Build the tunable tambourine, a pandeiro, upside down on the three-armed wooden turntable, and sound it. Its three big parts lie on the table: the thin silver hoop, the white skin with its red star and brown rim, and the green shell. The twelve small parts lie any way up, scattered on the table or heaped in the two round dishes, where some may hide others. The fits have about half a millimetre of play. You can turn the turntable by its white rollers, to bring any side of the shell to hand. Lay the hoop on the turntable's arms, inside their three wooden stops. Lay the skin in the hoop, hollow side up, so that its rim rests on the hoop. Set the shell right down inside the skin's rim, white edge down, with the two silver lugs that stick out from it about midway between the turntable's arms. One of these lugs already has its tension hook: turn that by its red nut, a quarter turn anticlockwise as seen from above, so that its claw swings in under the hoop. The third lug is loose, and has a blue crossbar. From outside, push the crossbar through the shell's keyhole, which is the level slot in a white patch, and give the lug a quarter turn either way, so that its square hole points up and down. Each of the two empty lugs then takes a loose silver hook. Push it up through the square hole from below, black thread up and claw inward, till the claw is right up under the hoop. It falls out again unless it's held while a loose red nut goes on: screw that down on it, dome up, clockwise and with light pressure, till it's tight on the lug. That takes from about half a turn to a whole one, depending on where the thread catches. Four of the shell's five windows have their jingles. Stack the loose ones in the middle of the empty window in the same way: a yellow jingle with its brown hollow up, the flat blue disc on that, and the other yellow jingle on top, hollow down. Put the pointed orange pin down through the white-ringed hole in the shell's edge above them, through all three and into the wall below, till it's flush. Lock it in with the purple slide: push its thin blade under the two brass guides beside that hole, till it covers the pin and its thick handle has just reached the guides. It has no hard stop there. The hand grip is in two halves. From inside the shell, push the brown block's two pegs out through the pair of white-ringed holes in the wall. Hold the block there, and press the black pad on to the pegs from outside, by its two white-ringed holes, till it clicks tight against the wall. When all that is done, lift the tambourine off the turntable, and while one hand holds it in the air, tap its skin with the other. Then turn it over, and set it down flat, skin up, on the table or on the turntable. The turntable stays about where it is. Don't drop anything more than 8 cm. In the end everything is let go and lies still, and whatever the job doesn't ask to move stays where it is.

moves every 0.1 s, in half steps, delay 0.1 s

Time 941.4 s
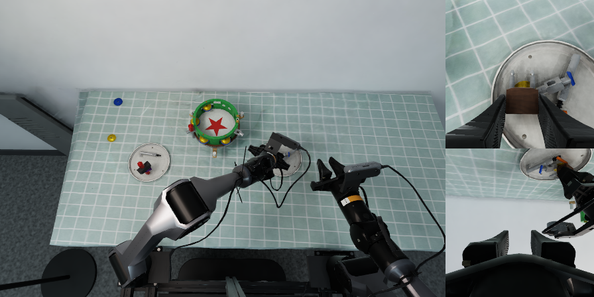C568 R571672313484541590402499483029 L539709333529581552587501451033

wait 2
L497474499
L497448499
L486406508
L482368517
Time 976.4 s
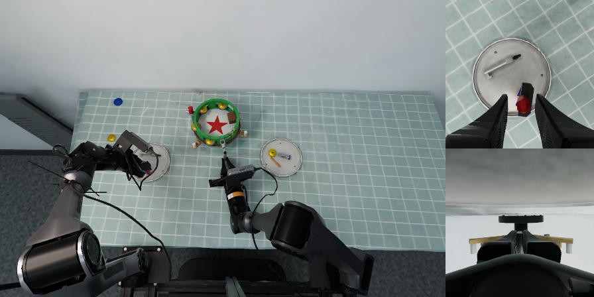C568 R498707326476525594403498476008 L429690318522592531580501440029

L506520499
L505518497
L505512497
L506508499
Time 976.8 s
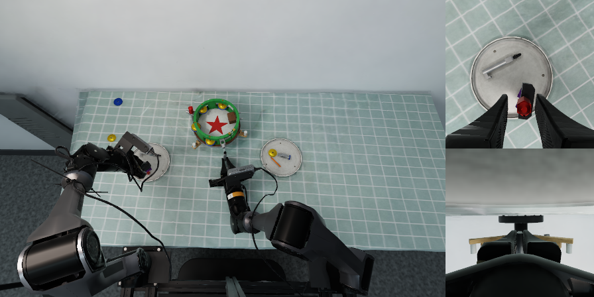C568 R498707326476525594403498476008 L429692318522592531580501441029

L506506499
L506506499
L505506497
L505506497
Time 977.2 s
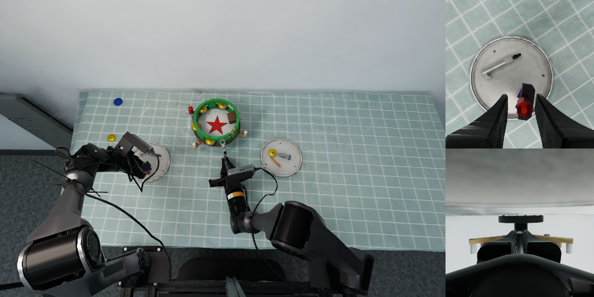C568 R498707326476525594403498476008 L429693318522592532580501441029

L503504498
hold
hold
L502500499499500498490
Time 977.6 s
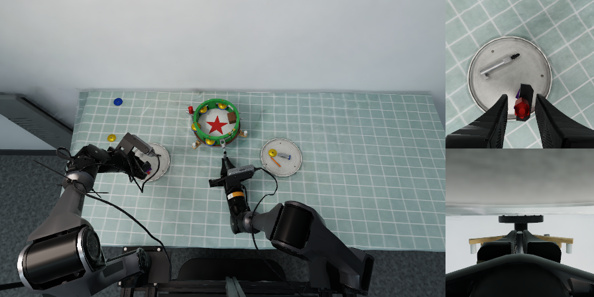C568 R498707326476525594403498476008 L429693317523592532580500441029

L502500499499498498490
L502500499499498498475
L502500499499500498480
L502500499500500500486
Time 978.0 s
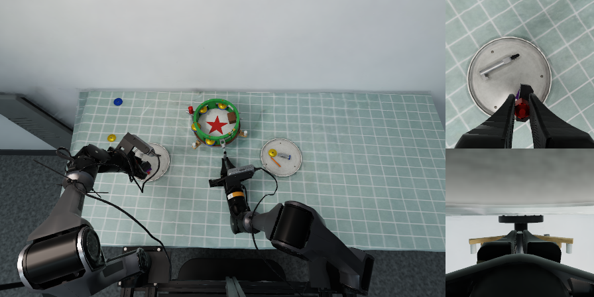C568 R498707326476525594403498476008 L429693317523592532580500441015

L500500500500500500486
L500500500500500500486
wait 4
L500474500
L500448500500498500490
L531424506500482500490
L558410509500468500490
L577424510500466500490
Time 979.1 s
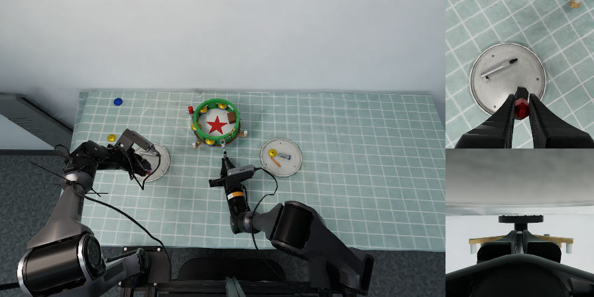C568 R498707326476525594403498476008 L433687318523592532583499444015

L577440510500470500490
L575452511501476502490
L550464509502482503490
L551466510504484503490
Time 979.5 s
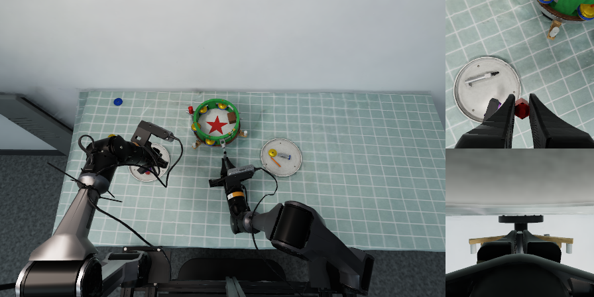C568 R498707326476525594403498476008 L446679319518593533590497457015

L560466513504484503490
L573462517505482502490
L553468514504484500490
L553474514503484501490
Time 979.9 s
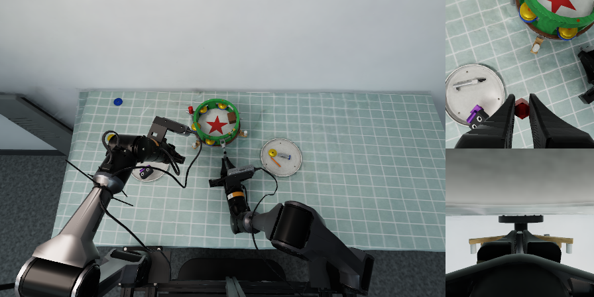C568 R498707326476525594403498476008 L457675320515593535593498464015

L561478514501484502490
L575476516501482502490
L553480514503486501490
L554480516504484503490
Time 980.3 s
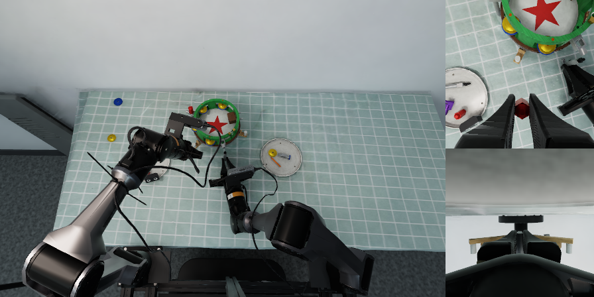C568 R498707326476525594403498476008 L468673321513593535596498471015

L562482516504484503490
L576480517504480503490
L554482516503484501490
L554488516503482501490
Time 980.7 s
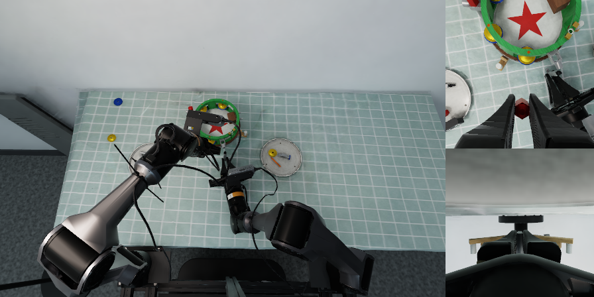C568 R498707326476525594403498476008 L480672323509593535598499478015

L554490516503482501490
L557492516504480500490
L549492514504482500490
L536490515505484502490
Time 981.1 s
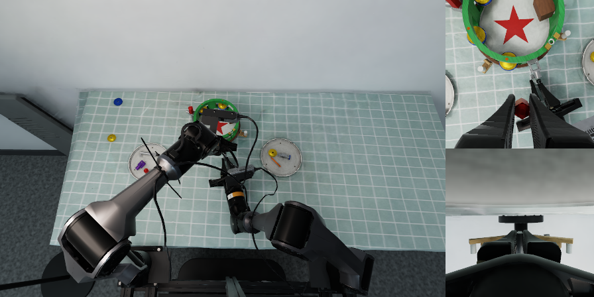C568 R498707326476525594403498476008 L489672324506594535599499487015

L526496513505486502490
L516502512505486502490
L511504512505488502490
L510504513504490500490
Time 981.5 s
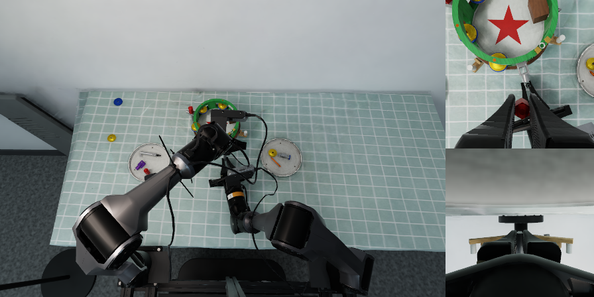C568 R498707326476525594403498476008 L494674324503594535600500494015

L510500513504490500490
L510500513504490500490
L511500512506490499490
L507496512507494501490
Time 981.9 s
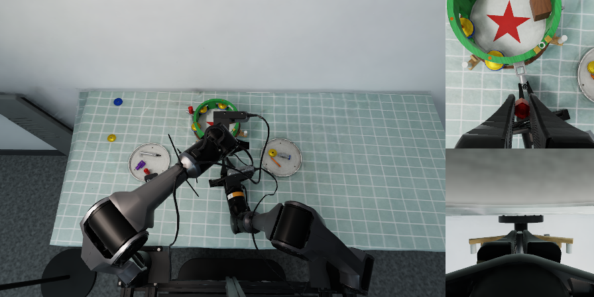C568 R498707326476525594403498476008 L495676324501594535600500499015

L504492511507496501490
L502488512507498501490
L502486512
L502486512
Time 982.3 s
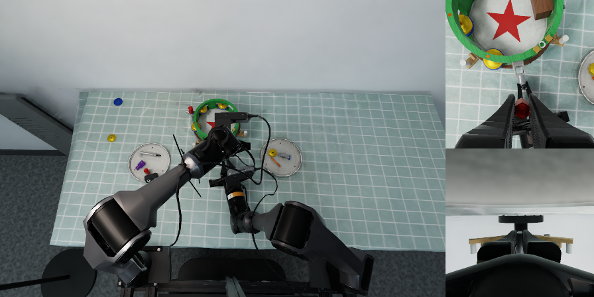C568 R498707326476525594403498476008 L496677324499594535600500501015

L500486512
L499490510
L498494505
L500494504
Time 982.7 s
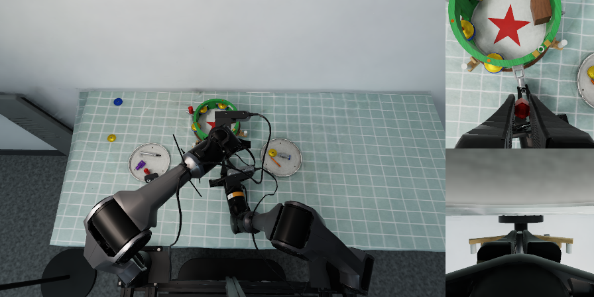C568 R498707326476525594403498476008 L496676325499593537600501501015

L501496502
hold
hold
hold
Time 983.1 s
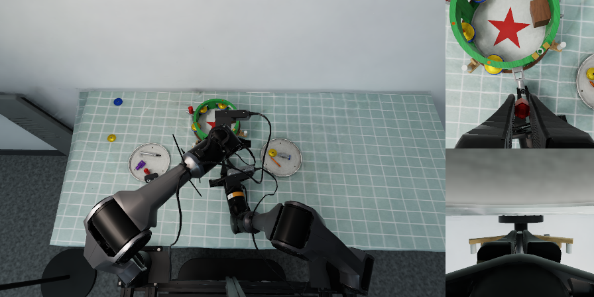C568 R498707326476525594403498476008 L496676326499593537600500502015

R498500508
R496502514
R495502519502500499492
R494502522
R494502522503500498492
R494502522
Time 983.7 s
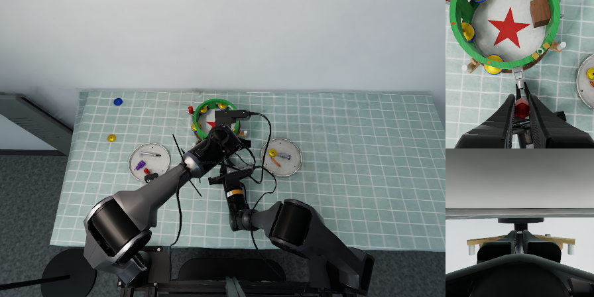C568 R498707329477524594403498476008 L496676326499593537600500502015

R494502517
R495500516
R495498516502498499492
R497500515
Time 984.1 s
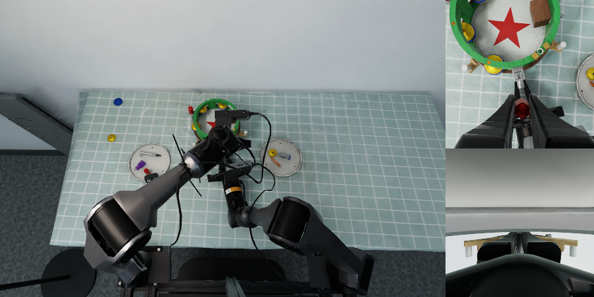C568 R497707331477523595403498477008 L496676326499593537600500502015

R496500514
R498500508
R498500505
R497502504
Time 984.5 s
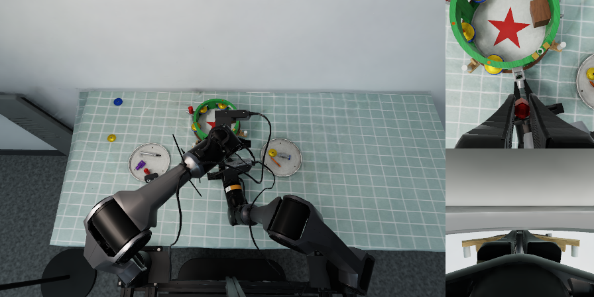C568 R497706333476522595403498476008 L496676326499593537600500502015

R497502504
R497502504
hold
hold
hold
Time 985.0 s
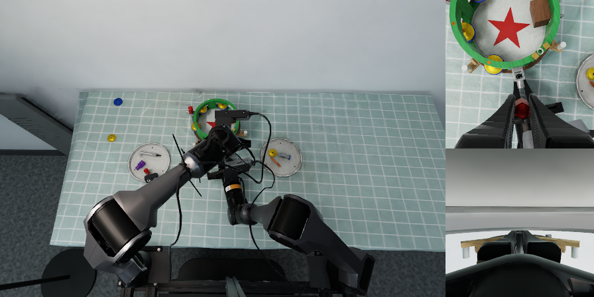C568 R496707333476523594403498476008 L496676326499593537600500502015

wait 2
R500498500
R500496500497500499492
R500494500
R500490500
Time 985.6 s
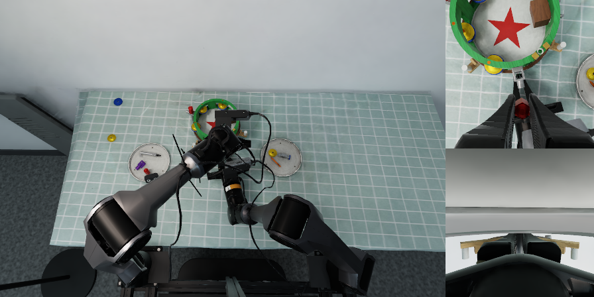C568 R496707333476524594403499475008 L496676326499593537600500502015

R501484502
R503480501
R503480501
R503480501
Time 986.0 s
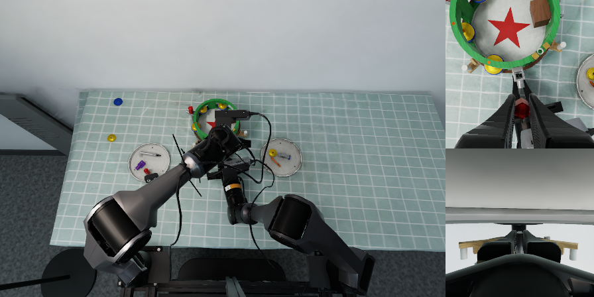C568 R496707333475525594403500475008 L496676326499593537600500502015

R504482500498502501492
R504484500
R506486499
R507488501
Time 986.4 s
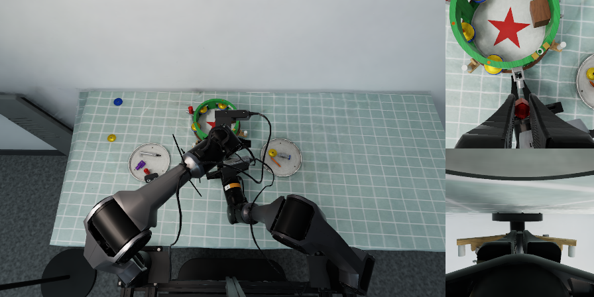C568 R495706333475525593403500474008 L496676326499593537600500502015

R507488501
R507488501
R507488501
R507488501
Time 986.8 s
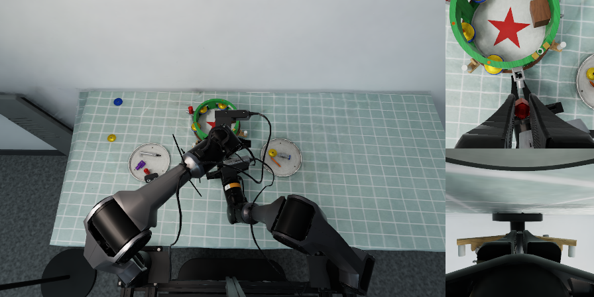C568 R495705333475526593403500474008 L496676326499593537600500502015

R507490501
R504494500
hold
R502504499
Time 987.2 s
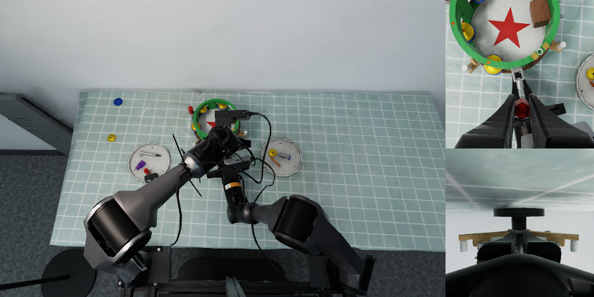C568 R496703333476525594403499475008 L496676326499593537600500502015

R502504499
R502504499
R500504500
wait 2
R499502498
R499500498
R499498498
R499496498
R497496499
R497494499
R496492497
R496490497
R496490497
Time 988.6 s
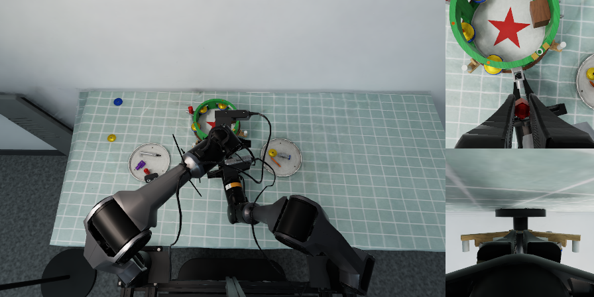C568 R497703333477525594403499476008 L496676326499593537600500502015

R496490497497500499492
R496490497
R495488498
R495488498
